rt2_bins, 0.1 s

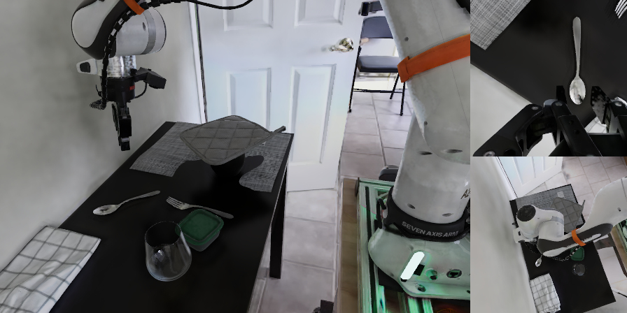R 666 -75 155, 3 19 -98, -69 72 12, 29. Camera 178 498 551, 27 -79 -54, -95 -29 -4

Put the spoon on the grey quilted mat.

0 126 134 121 124 129 131 162
